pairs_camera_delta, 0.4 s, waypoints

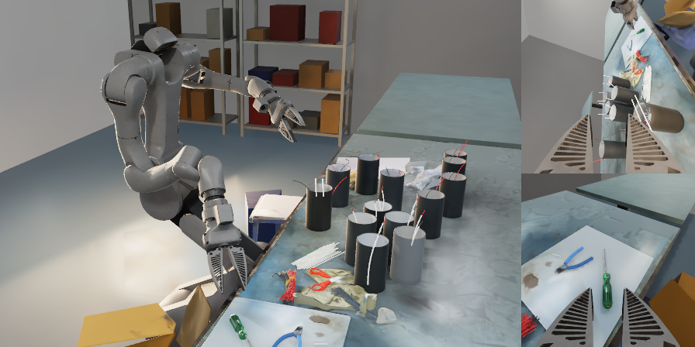R -74 294 1474, 21 89 -39, -95 10 -30, 51. L 133 -150 2044, 41 58 -70, -39 81 44, 59. Camera 884, 0 -94 -34

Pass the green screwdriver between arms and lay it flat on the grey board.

R: position x=-3 y=-32 z=+4 rotation rx=+0.3 ry=+0.2 rz=-0.4 grip=+1 | L: position x=+0 y=+0 z=+0 rotation rx=+0.1 ry=+0.0 rz=+0.0 grip=+1
